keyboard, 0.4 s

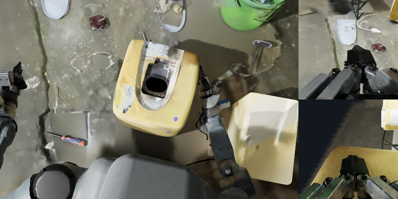R 207 1163 415, -31 -42 85, -14 91 40, 0. L -483 1009 353, -3 42 91, 100 0 3, 0. Camera 1443, 0 98 21, 100 0 0

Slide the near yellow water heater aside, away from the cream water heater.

R> a3 w5 q1
